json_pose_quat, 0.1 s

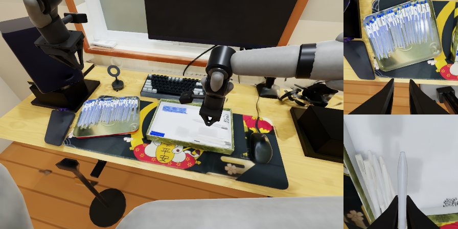R 463 -76 73, 0 0 -100, 92 -38 0, 9. L 521 330 274, 21 -4 -98, -24 -97 -1, 18. Base. Camera 66 61 530, 69 -1 -72, -2 -100 -1
{"right": {"position": [0.463, -0.076, 0.073], "rotation": [0.000, 0.832, 0.555, 0.000], "gripper": 0.009}, "left": {"position": [0.521, 0.330, 0.274], "rotation": [0.009, 0.987, -0.120, 0.109], "gripper": 0.018}, "base": [0.000, 0.000, 0.000]}

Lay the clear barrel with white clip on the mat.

{"right": {"position": [0.463, -0.076, 0.074], "rotation": [0.004, 0.835, 0.551, 0.001], "gripper": 0.006}, "left": {"gripper": 0.019}}
